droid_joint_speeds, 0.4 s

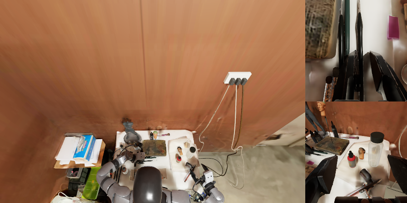R joints 15 -15 -70 -38 23 47 79, 171 -281 184, 90 37 -25, 37 -93 -6, 80. L joints -57 61 -71 3 -37 16 -41, 257 68 11, 0 -64 -77, -100 -7 6, 18. Camera -54 -10 1087, 65 1 -76, 1 -100 0

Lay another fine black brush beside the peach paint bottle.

[0.00, 0.00, 0.00, 0.00, 0.00, 0.00, 0.00, 0.00, 0.00, 0.00, 0.00, 0.00, 0.01, -0.01, 0.02, 1.00]
